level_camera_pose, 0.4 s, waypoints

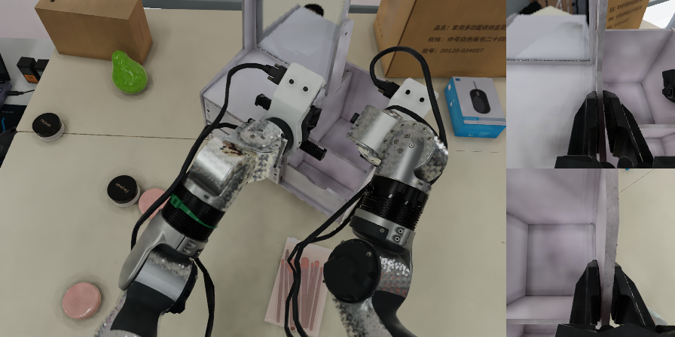R 204 527 344, 34 84 43, 78 1 -63, 6. L 89 479 381, 55 43 71, 79 1 -62, 5. Camera 668, 0 86 51, 100 0 0
R551632336534584543578501437006 L522620345555543571579501438005

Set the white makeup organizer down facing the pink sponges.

R550633334541584536565500424000 L524621347567542561568499426000
